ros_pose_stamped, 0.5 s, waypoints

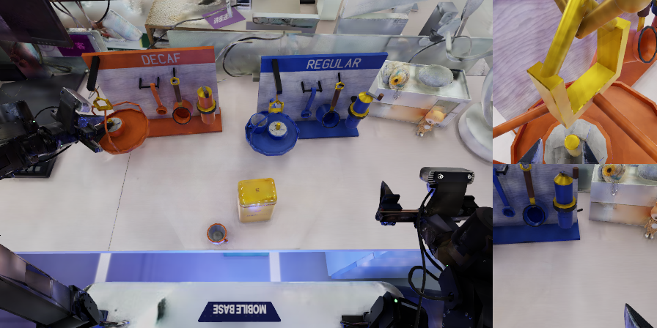R 235 -327 209, 91 1 -42, 1 -100 0, 87. L 443 341 119, 71 -55 -44, -62 -78 -2, 27. Camera 0 -5 716, 48 -2 -88, 1 -100 2
right_pose: {position: {x: 0.2355, y: -0.3272, z: 0.2085}, orientation: {x: -0.844, y: -0.006, z: -0.537, w: 0.002}}
right_gripper: {position: 0.0866}
left_pose: {position: {x: 0.4430, y: 0.3415, z: 0.1194}, orientation: {x: 0.800, y: -0.282, z: 0.502, w: 0.167}}
left_gripper: {position: 0.0267}

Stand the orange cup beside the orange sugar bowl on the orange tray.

right_pose: {position: {x: 0.2355, y: -0.3271, z: 0.2086}, orientation: {x: -0.844, y: -0.006, z: -0.537, w: 0.002}}
right_gripper: {position: 0.0871}
left_pose: {position: {x: 0.3913, y: 0.3727, z: 0.1589}, orientation: {x: 0.800, y: -0.291, z: 0.496, w: 0.174}}
left_gripper: {position: 0.0278}
